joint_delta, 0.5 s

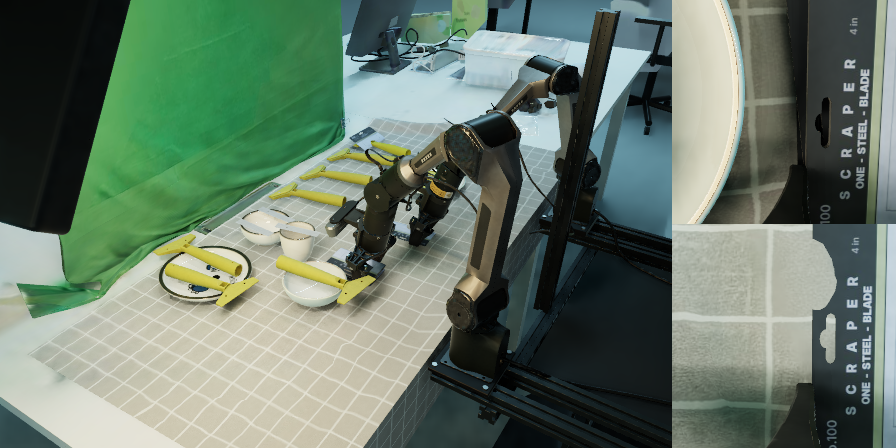R joints 59 113 -67 -29 36 73, 247 6 13, 31 1 -95, 8 -100 2, 64. L joints -17 88 -38 -8 27 -8, 273 199 23, 25 -16 -96, -4 -99 15, 64. Camera -250 1087 746, 48 -71 -52, -83 -56 0

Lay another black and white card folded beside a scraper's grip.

R483466481527537446494 L500500500500500500494
